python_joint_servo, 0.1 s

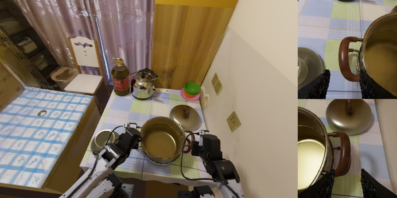R joints 11 41 47 -49 8 7, 234 -208 201, 72 0 -69, 0 -100 0, 41. L joints -33 46 49 -50 -23 -24, 235 161 205, 74 0 -67, 0 -100 1, 46. Camera -99 53 870, 69 4 -72, 9 -100 3
right.servo_j([0.191, 0.722, 0.815, -0.862, 0.139, 0.128])
right.gripper.move(0.041)
left.servo_j([-0.570, 0.796, 0.848, -0.867, -0.410, -0.420])
left.gripper.move(0.046)

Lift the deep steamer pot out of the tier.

right.servo_j([0.190, 0.705, 0.822, -0.826, 0.132, 0.102])
left.servo_j([-0.563, 0.794, 0.851, -0.864, -0.419, -0.411])
left.gripper.move(0.045)
